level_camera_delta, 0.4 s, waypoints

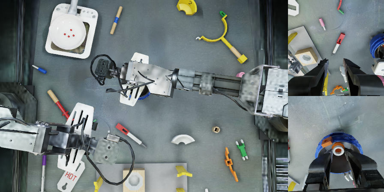R -17 793 89, -1 100 1, 30 0 95, 26. L -132 647 -59, 25 96 -8, 28 1 96, 24. Camera 849, 0 100 7, 100 0 0

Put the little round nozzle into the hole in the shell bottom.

R503503499499500500489 L500500500500500500501
